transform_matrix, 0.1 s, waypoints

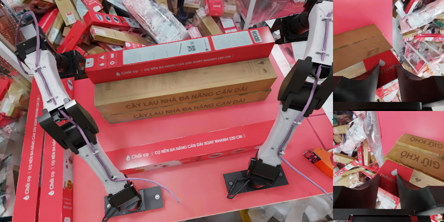R 444 -392 227, 46 3 -88, -89 3 -46, 40. L 477 318 223, 45 -9 -89, 89 -5 46, 38. Camera -109 30 853, 47 2 -88, -16 -98 -10
right matrix: -0.007 -0.886 0.464 0.444 -0.999 0.026 0.034 -0.392 -0.043 -0.464 -0.885 0.227; gripper: 0.040
left matrix: 0.081 0.888 0.452 0.477 0.995 -0.047 -0.086 0.318 -0.056 0.457 -0.888 0.223; gripper: 0.038

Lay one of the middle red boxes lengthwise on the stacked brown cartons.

right matrix: -0.026 -0.894 0.447 0.441 -0.999 0.040 0.021 -0.412 -0.036 -0.446 -0.894 0.224; gripper: 0.039
left matrix: 0.049 0.898 0.437 0.472 0.998 -0.026 -0.057 0.338 -0.039 0.439 -0.898 0.224
